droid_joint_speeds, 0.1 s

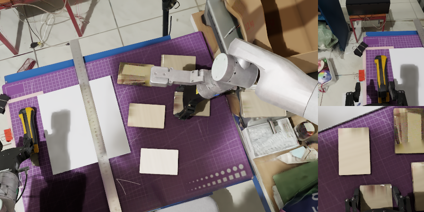R joints 73 46 -95 -89 45 40 36, 451 -132 26, 13 39 -91, 95 -30 1, 69. L joints 13 16 -12 -130 -27 68 9, 424 308 89, 77 3 -64, 4 -100 -1, 58. Camera 164 -1 961, 29 -7 -95, -24 -97 0

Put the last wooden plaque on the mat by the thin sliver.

[0.07, 0.05, 0.03, -0.08, 0.01, 0.09, 0.06, 0.00, 0.00, 0.00, 0.00, 0.00, 0.00, 0.00, 0.00, 0.15]
